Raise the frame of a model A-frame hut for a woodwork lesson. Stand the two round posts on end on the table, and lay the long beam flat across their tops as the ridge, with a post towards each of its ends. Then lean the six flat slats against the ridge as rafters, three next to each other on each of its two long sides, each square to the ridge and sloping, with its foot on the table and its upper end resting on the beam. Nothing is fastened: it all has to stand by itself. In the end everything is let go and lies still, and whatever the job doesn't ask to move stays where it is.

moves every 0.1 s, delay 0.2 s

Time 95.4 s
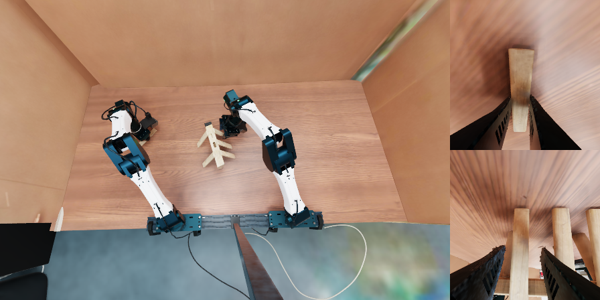C571 R489713346456589487527499404048 L388728348501600498577498437023

R512422511515501499500 L519447500511505495490
R509423513514500501500 L524453498511506492490
R508434511512500502500 L533462494512508489490
R507443509510500503500 L540467492512510486490
R507452508508500503500 L536470495512509487490
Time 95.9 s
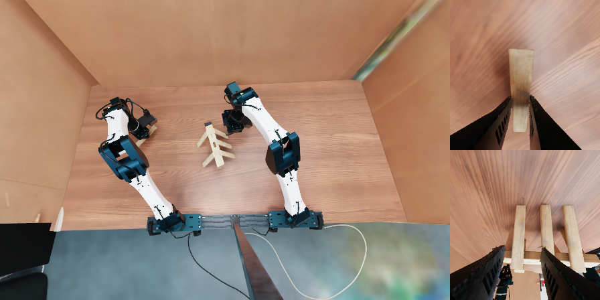C571 R494697346463593493526503404048 L393717346508600505575498434023

R506462509508500503500 L537469498514510487490
R505475509507500503500 L541470496515510486490
R505484506505501502500 L538471496513509487490
R504485505504501502500 L540471496514510487490
R505485504504501502500 L543472496515510486490
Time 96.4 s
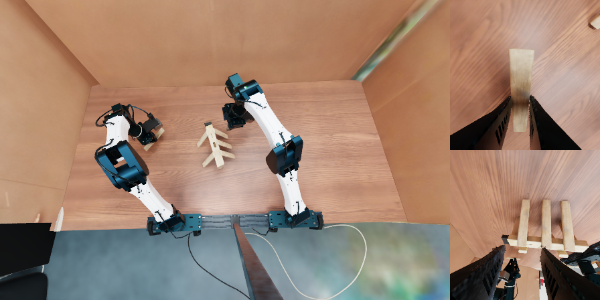C571 R495688347463593496527507404048 L406712340526596513567491427023

R505485504504501502500 L540474496513510487490
R504485503504501502500 L543474496514510486490
R502485502504500501500 L545475495515511485490
R500487501503500501500 L542476495513510487490
R500492501 L543476495514510486490
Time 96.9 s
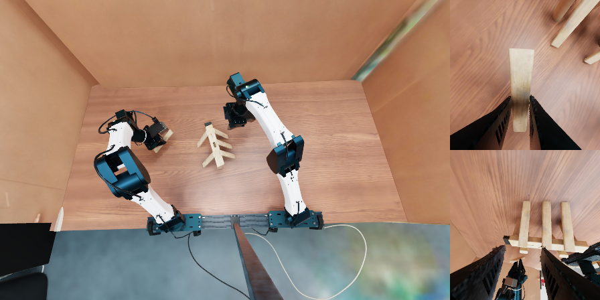C571 R496687347462593497526508404048 L420708336544588520558489420023

R500494501 L545476494515510485490
R500495500 L541478494513510486490
R500496501 L542478494514510485490
R500498500 L544479493515510484490
L541480492513509486490
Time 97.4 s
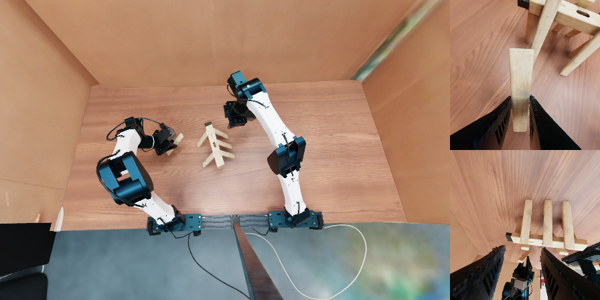C571 R496684348461592499526510404048 L435706331561576524548489413023

L543480492514510485490
L544481491515510484490
L540482491513509485490
L537485494511508486490
L532488498510506489490
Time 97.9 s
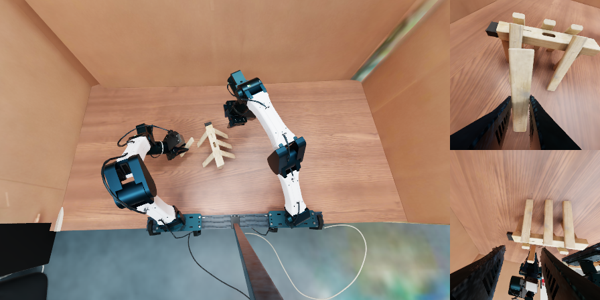C571 R496684348461592500526511404048 L450706326575561525536493407023

L530490497508505490490
L526490497505504491490
L521489498503503492490
L517490500502502494490
L514492501501501495490
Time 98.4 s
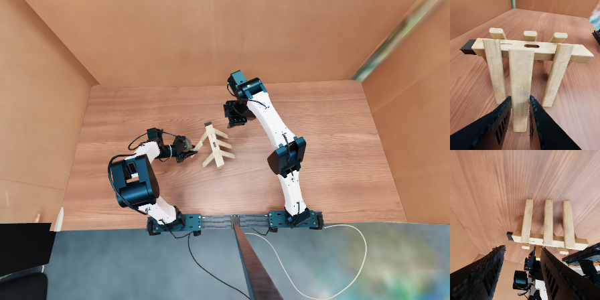C571 R496684348461592500526511404048 L460707324583551524528500404023

L513493501500500496490
L513495501500500496490
L513496501499500496490
L512495501499500496490
L510494500498500496490
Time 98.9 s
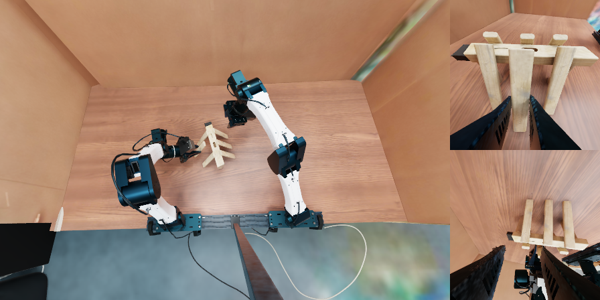C571 R496684348461592500526511404048 L464708325584548525528502404023

L508493499498500496490
L506493500499501497490
L506493500499501497490
L506493500500501497490
L506493500500501497490
